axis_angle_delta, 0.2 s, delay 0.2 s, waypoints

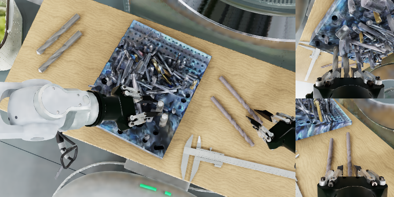R 449 -164 262, 36 60 -71, 86 -52 0, 26. L 360 70 388, 38 -60 -70, 85 53 0, 24. Camera 202 34 1221, 20 7 -98, 34 -94 0

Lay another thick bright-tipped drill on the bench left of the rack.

right position: -0.1 0.0 0.1; rotation: 0.51 0.61 0.61 0.2; gripper: 2.7
left position: 0.3 -0.3 -0.6; rotation: 0.28 0.93 0.24 0.6; gripper: 0.0
